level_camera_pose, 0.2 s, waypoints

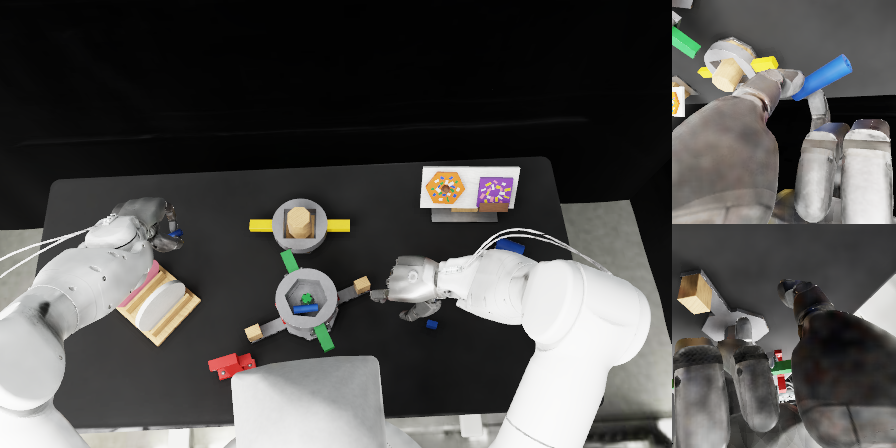R 99 1152 339, -18 98 1, 82 15 -55, 38, tips -58 -67 199, -53 -114 198, -30 -76 98, -10 -80 91, 9 -86 81. L -332 1062 459, 21 98 4, -44 6 90, 10, tips -41 86 188, -42 104 189, -25 80 97, -5 82 92, 13 87 82. Camera 1240, -1 91 41, 100 2 0
R525788335482598501582515445038t500500500i500500500m500500500r500500500l500500500 L417765365521598504456506590010t500500500i500500500m500500500r500500500l500500500

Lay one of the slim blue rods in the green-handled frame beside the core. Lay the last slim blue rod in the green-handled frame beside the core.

R536793332492600501589508456041t500499500i500501500 L417765365521598504456506590000
